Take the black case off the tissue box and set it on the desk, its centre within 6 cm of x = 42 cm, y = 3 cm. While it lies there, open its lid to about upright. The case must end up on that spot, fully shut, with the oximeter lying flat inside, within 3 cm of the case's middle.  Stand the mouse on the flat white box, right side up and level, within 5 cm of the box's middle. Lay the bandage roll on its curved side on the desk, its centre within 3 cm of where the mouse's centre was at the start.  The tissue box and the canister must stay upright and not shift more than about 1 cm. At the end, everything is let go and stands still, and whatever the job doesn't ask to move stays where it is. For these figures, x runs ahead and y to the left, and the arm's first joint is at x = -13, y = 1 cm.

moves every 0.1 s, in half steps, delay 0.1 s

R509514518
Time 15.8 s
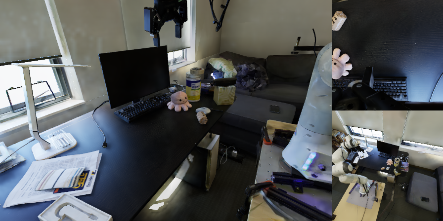C526 R502511394502596528426520435088e619442348

R518526536497500501500
R535552573496498500500
R550572603493496501500
R563588625491494500500
R572596634490494502500
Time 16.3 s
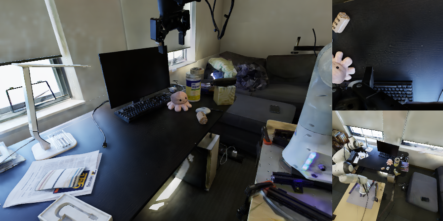C526 R509522410503597524426519435088e619442351

R574600635490494502500
R572600634489494504500
R569602632489494504500
R566602633489494504500
R564602632490492502500
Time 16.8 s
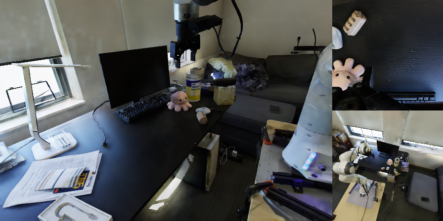C526 R523539434503598518427514433088e617442356

R561604633490492502500
R560604637490494502500
R559604638490494502500
R558604640488494501500
R553602645487494503500
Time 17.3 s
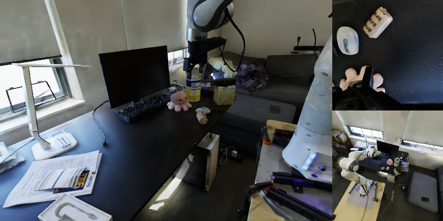C526 R537560458503599512428510431088e608443370

R550604647487494503500
R550608647490494502500
R551620637490494502500
R550630625490494502500
R542628601492494503500
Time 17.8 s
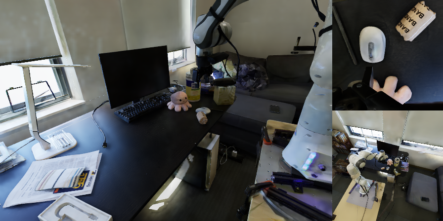C526 R551580481502600505429505429088e597449389

R536620585493494501500
R523594563495494502500
R512570548496496503500
R498538535
R492514525
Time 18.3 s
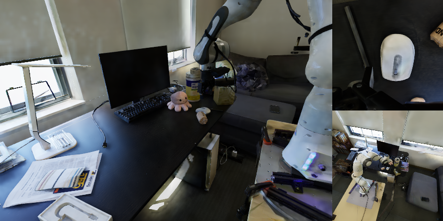C526 R558599490504600500430503428088e591458404

R488498519502496505500
R488492516502496505500
R489492513
R492494512
R493496510
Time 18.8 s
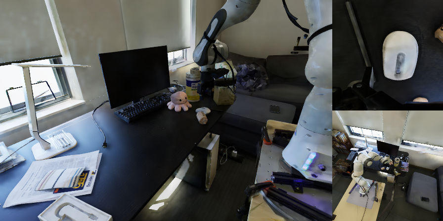C526 R557599492502600500431502427088e591460406

R496498507
R498500504
hold
hold
hold
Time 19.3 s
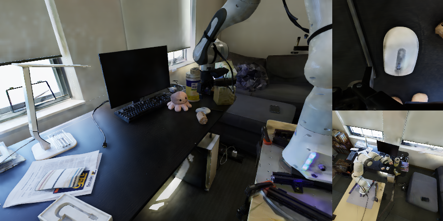C526 R557599492501600501432501427088e591461407

R499526502
R497548505500502500500
R496580509
R494604513500504500500
R495606511
R496600512
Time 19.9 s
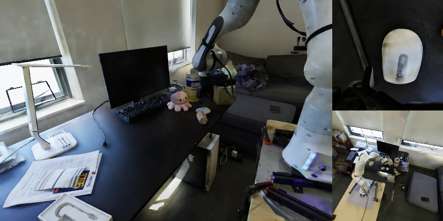C526 R556611493501600501431501428088e588466411

R497578510
R497558510
R496532509
R496512507
R497500505
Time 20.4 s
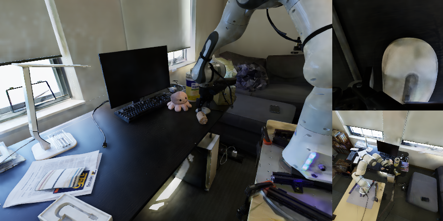C526 R556623493501600501430501428088e585473418

R498496504
R499496502500500500460
R500496500500500500460
R500498500498500499460
R500498500498500499460
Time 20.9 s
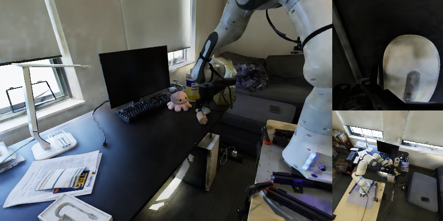C526 R556623494501600501430501428066e585474418

R501498498498500499460
R501498498498500499460
R501498498498500499460
R501498498498500499460
hold
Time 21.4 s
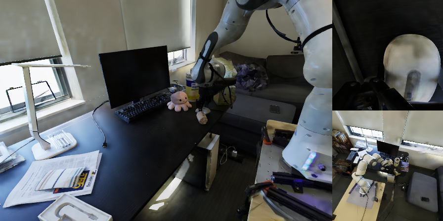C526 R556623494501600501430501428063e585474418

hold
hold
hold
hold
hold
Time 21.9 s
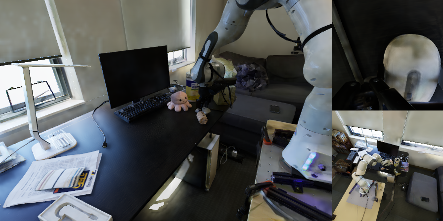C526 R556623494501600500430501428063e586472417

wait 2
R501476498
R501452498
R494406486500498500490
R486366473500496500490
R468350435501492498490
R450350397502490496490
R432388357502492496490
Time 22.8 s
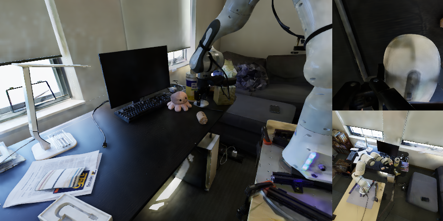C526 R550604491500600499433499426063e588464409

R420428333502494496490
R416464322502494496490
R418484323503494495490
R418492332506496496490
R415492342507496499490
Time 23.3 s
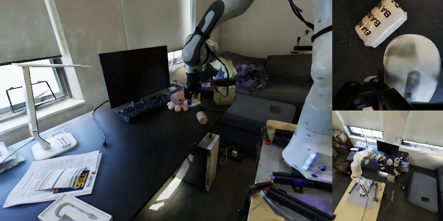C526 R530596461501600497437499422063e587454393

R414490346509496500490
R412490349508496502490
R411488351508496502490
R410490353508496502490
R407490354508496502490
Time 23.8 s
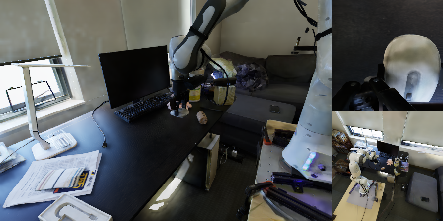C526 R510595431502600498441499419063e584452384

R407492354508496502490
R404492356505496503490
R399492361505496503490
R394494363505496503490
R391500364504498500490
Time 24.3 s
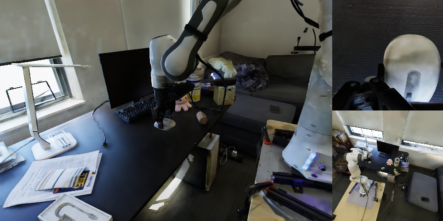C526 R492593402501600499445499417063e579452376

R390504361505498498490
R386508361504498497490
R383510362504498497490
R383510362503498499490
R380512363503498499490
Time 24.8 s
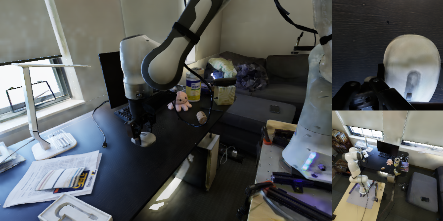C526 R470591371501600499448500414063e568458370

R379514362505498498490
R380522360505498498490
R379528357504498500490
R382542359504498500490
R384552360504498500490
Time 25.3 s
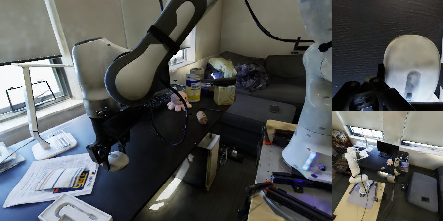C526 R453592345501600499452500413063e556468363

R396558377
R405560390504498500490
R424554420
R435546441
R455532469
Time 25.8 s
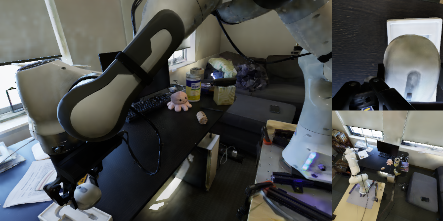C526 R439601324502600499454500411063e545484356

R469520487505504503490
R479510497505504503490
R487506500506504501490
R491504500506502501490
R494506499506502501490
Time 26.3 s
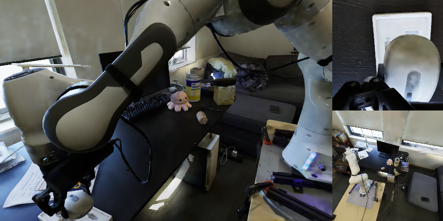C526 R436602324502600499454500411063e542489354

R495508497
R497508496
R498504499
hold
hold
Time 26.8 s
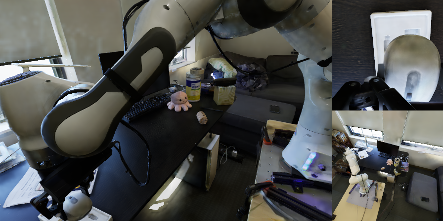C526 R436603323501600501453502412063e542490354

R500498504
R501498503
hold
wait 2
R483512507
R465526516
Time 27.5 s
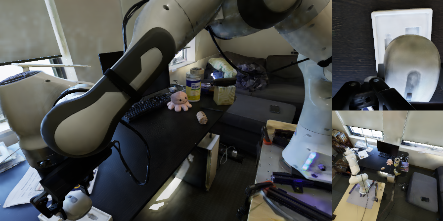C526 R435603324502600502453502412063e541493354

R442548527
R424568532
R436576522
R453578510
R471566499
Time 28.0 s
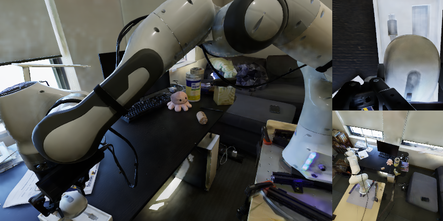C526 R428612329502600502452503413063e538503353

R480550495
R485528495
R486512497
R487502500
R488500501
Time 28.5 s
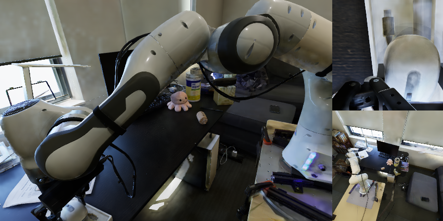C526 R426619328502600502452503413063e536511352

R492500503499496502526
R495502502499496502526
R497504501497496501526
R497504501498498499520
R498504499498498499510
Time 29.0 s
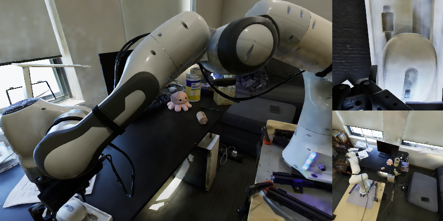C526 R425618328501600502453502412087e536511352

hold
hold
hold
hold
R502498496
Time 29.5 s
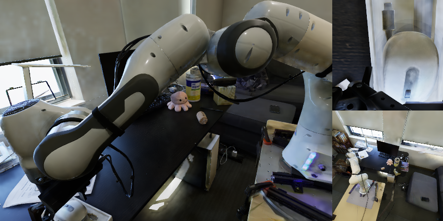C526 R425619329501600502454502411088e536512352

R502498496
R502498496
R502500496
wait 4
R500476500
R502450501
R506402505500508500500
R513360511500516500500
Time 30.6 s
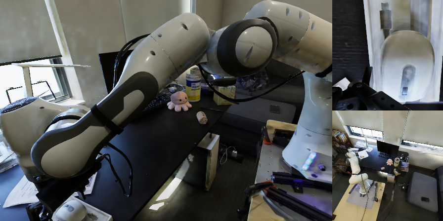C526 R424615328501600501453501412088e537508353

R548346544501528498500
R586350574502536496500
R631398609503538495500
R662442634504538496500
R680478645504538497500
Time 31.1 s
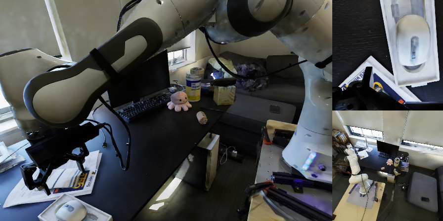C526 R429591339500600499439499421088e543489359

R700504646504536496500
R710518644503536495500
R704512641504536497500
R692498640504536502500
R683486640504536504500
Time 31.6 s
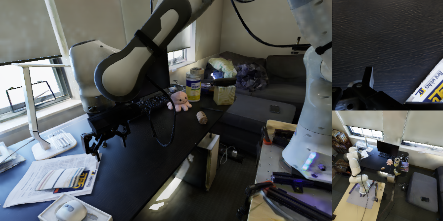C526 R457593367504600499425502434088e558467369

R678482637504536504500
R675482633504536504500
R671482632504534504500
R668484630502534505500
R666486629502532505500
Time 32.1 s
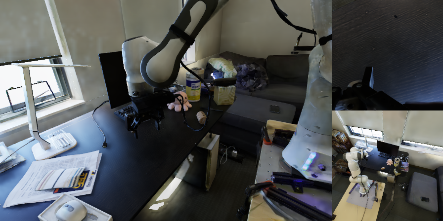C526 R484593393504600499412503452088e574455374

R662486629504532506500
R660488628504530506500
R657488625504530506500
R655488624504530506500
R651488624504530506500
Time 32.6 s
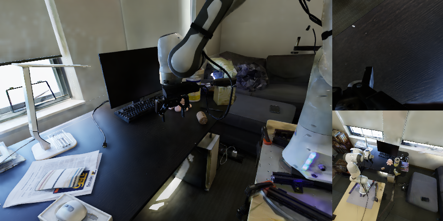C526 R511593420504600499405504470088e586449378

R645494626504530506500
R641500626504532506500
R631512627503530504500
R624520628503530504500
R602528618503526504500
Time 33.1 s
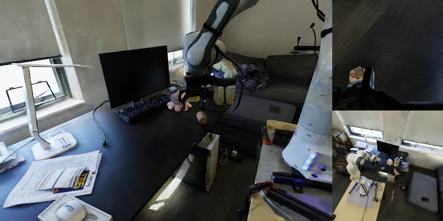C526 R536593446503600498401503489088e592448383

R585536609503524504500
R557534588503518504500
R539532571504514502500
R520522546504510502500
R510514525504506502500
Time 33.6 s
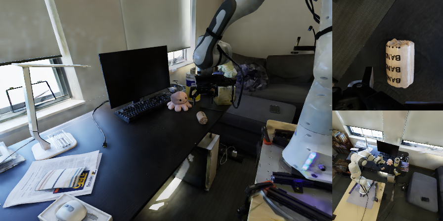C526 R548598461503600498400503500088e592451390

R505506513504504502500
R505502509
R505502507
R506502505
R507502504
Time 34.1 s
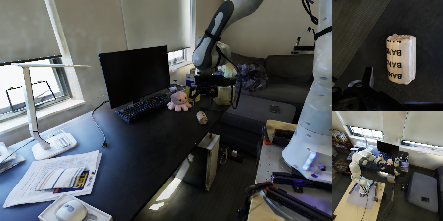C526 R548598463502600498400502501088e591452391

R508502502
R506502496
R504502496
R503500495
R500498496
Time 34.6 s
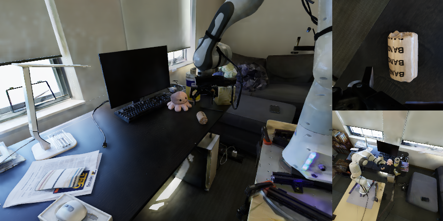C526 R549599464502600499400502502088e591452392

R499498497
R499496497
R499496497
R499496497
R499496497
R499496497
R499496497
R501496498
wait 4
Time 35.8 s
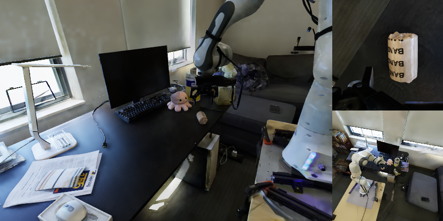C526 R549599463502600499400502502088e591452392

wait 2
R499522506500496500500
R498544513500494500500
R498576521500490500500
R497604528500486500500
R496614527500488500500
R492614525498492499500
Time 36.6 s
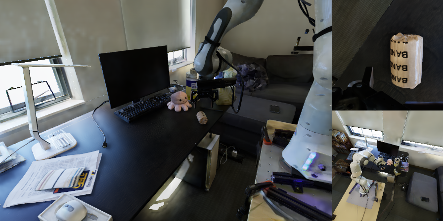C526 R550608464502600500400502498088e588455396

R488596523498494499500
R485580522
R484554519
R485534517
R486522515
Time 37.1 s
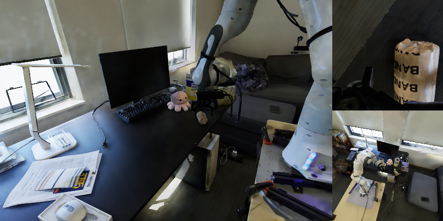C526 R550619465503600500400503497088e582462403

R488514514
R488514514500496504460
R492514512499498502460
R495514506499498502460
R496510503500498500460
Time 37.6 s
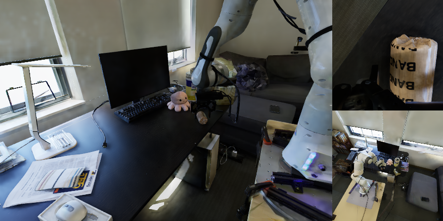C526 R549621467502600499400502496066e582464405

R497504501500500500460
R498500499500500500460
R501496498500500500460
R501496498500500500460
R501496498500500500460
